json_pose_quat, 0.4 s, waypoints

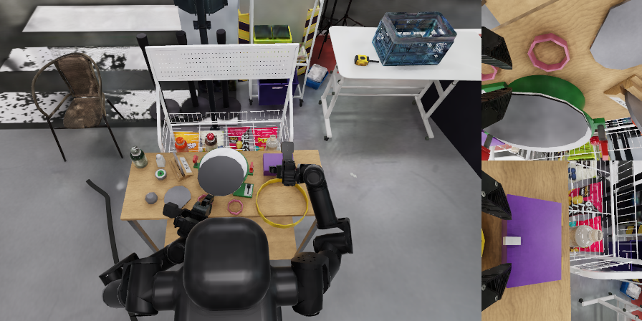R 571 -239 193, 61 -1 -79, -1 -100 1, 58. L 401 81 192, 69 -23 -69, 64 -26 72, 26. Camera -147 -31 1361, 54 -1 -84, -2 -100 1
{"right": {"position": [0.571, -0.239, 0.193], "rotation": [0.006, 0.946, -0.004, 0.325], "gripper": 0.058}, "left": {"position": [0.401, 0.081, 0.192], "rotation": [0.315, 0.758, 0.520, 0.237], "gripper": 0.026}}

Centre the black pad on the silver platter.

{"right": {"position": [0.571, -0.240, 0.192], "gripper": 0.057}, "left": {"position": [0.404, 0.081, 0.197], "rotation": [0.204, 0.806, 0.534, 0.153]}}
